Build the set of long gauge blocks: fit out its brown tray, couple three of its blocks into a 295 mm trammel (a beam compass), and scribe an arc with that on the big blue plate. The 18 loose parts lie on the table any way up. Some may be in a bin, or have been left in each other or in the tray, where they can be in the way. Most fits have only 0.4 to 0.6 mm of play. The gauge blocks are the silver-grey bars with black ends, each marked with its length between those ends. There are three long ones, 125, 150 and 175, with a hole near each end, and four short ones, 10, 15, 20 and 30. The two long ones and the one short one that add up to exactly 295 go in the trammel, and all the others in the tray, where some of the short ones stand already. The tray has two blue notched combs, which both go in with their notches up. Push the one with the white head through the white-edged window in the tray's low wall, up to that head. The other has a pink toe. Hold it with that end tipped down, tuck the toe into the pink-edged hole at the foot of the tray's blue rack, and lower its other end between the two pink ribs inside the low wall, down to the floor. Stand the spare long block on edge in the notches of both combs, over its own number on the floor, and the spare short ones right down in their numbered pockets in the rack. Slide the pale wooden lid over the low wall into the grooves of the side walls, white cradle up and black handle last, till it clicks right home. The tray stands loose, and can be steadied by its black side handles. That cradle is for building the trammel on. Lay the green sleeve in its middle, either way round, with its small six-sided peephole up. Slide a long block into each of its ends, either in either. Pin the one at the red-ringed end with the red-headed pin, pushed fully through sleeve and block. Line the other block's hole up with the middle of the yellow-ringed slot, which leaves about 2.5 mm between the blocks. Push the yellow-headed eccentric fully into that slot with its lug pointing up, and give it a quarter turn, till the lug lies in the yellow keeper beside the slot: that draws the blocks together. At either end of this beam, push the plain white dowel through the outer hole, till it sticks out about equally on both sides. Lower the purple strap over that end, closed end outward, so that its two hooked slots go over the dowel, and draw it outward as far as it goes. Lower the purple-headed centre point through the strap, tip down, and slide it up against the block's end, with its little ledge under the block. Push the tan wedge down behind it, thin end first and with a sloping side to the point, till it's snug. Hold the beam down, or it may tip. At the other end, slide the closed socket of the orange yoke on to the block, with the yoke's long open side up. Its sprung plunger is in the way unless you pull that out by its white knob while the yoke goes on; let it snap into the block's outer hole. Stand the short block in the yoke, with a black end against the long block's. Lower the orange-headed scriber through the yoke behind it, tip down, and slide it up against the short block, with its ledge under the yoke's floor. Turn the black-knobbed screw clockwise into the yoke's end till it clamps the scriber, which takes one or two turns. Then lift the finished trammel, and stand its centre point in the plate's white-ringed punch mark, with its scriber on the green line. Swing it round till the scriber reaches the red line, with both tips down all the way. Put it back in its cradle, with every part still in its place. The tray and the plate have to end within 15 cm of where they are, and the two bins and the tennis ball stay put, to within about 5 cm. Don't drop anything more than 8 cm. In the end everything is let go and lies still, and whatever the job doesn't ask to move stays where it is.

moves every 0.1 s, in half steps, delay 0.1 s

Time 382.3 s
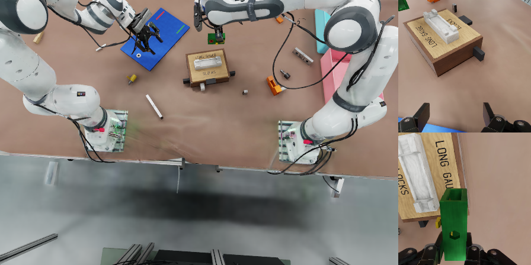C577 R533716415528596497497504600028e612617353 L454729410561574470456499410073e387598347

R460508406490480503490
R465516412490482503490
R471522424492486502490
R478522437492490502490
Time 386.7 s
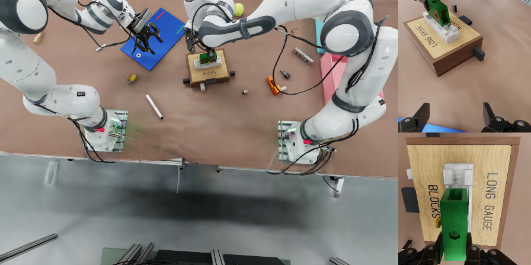C577 R524727397527596496482509598028e608618351 L454729410561574470456499410073e387598347

R496502500
R496502500
R496502500
hold
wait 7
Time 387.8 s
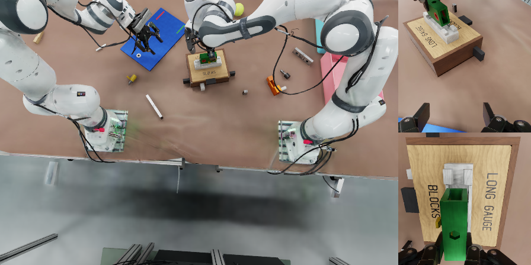C577 R524727397526596495482510598028e608618351 L454729410561574470456499410073e387598347

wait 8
R498504502
R498508502
R498512500
R498516502
R500514502
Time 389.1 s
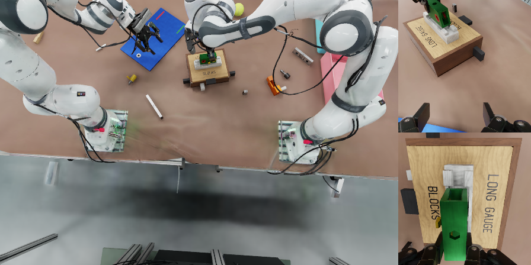C577 R524729397526596495482510598028e608618352 L454729410561574470456499410073e387598347

R500512504
R502508504
R502506506
R502506506
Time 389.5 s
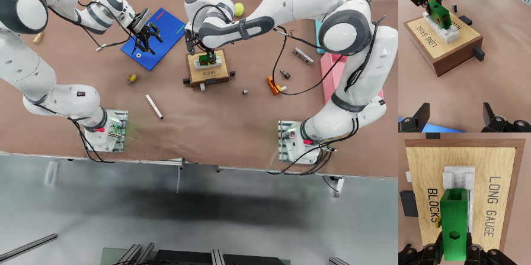C577 R524730397526596494482511598028e608619352 L454729410561574470456499410073e387598347

R502506506
R502508506
R502508506
R502508506
R502508506
R502508506
R502508506
R502508506
R502508506
R502508506
R502508506
R502508506
R500506506
R500506506
R500506506
R500506506
R500506506
R500506506
R500506506
R500506506
R500504508
R500502508
R501500510
R501498510
R501498512
R501498514
R499500514
R501500512
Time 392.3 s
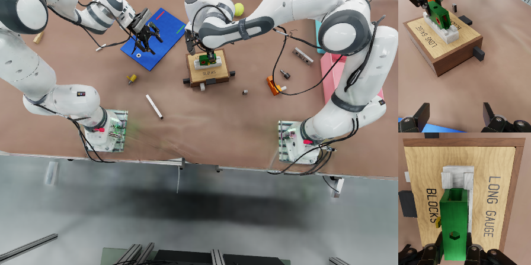C577 R524731397526596494482511598028e608619353 L454729410561574470456499410073e387598347

R498498506
R498498506
R498500506
R498500506
R498502504504498498490
R498504504506498500490
R498504504506500500490
R498506502506500500490
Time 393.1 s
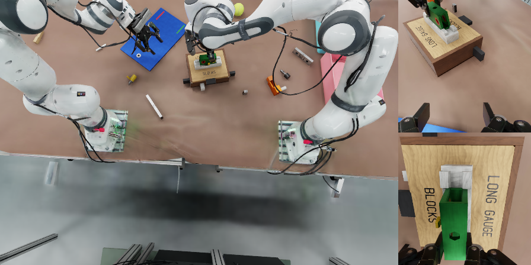C577 R524731397526596495481510598028e607619353 L454729410561574470456499410073e387598347

R498506502506500502490
R498506502
R498506502
R498506502
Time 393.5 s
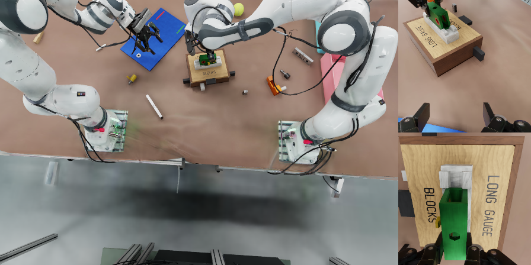C577 R524731397527596496482510598028e607619352 L454729410561574470456499410073e387598347

R498506502
R498506502
R498506502
R498506502
R498506502
R498506502
R498506502
R498506502
R498506502
R498506502508500502490
R500506500512500503490
R500506498514500503490
R500506496516500505490
R500506498514500505490
R500506498510500505490
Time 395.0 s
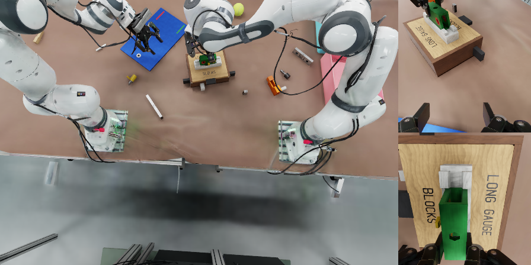C577 R524731397527596500482506598028e607618351 L454729410561574470456499410073e387598347

R500506498506500504490
R500506498504500504490
R500506500504500504490
R500506500504500504490
R500506500504500504490
R500506500504500504490
R500506500504500504490
R500506500504500504490
R500506500504500504490
R500506500504500504490
R500506500504500504490
R500506500504500504514
